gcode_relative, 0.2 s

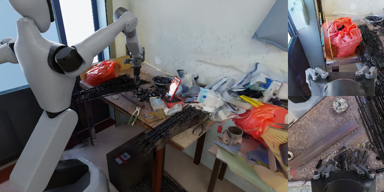R 542 -201 55, 0 0 -100, 77 64 0, 26. L 300 437 220, 74 -33 -58, -40 -92 1, 90. Camera -518 -931 681, 75 47 -47, 53 -85 0

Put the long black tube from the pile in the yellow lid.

T1 G91 G1 X9.5 Y-11.2 Z-12.0 A0.1 B0.1 C4.6 S24.6
